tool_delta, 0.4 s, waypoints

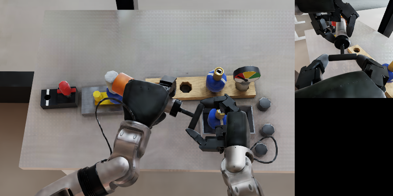R 84 746 270, -83 33 45, 47 -2 88, 57, tips -15 47 130, -16 115 128, -47 42 59. L 16 737 298, 34 89 31, 41 -43 80, 34, tips 8 63 125, 9 104 132, 45 42 56. Camera 865, -3 92 39, 100 3 0

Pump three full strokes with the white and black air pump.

R503499501502502500485t500500500i500500500m500500500 L500499501501500500481t500500500i500501500m500500500
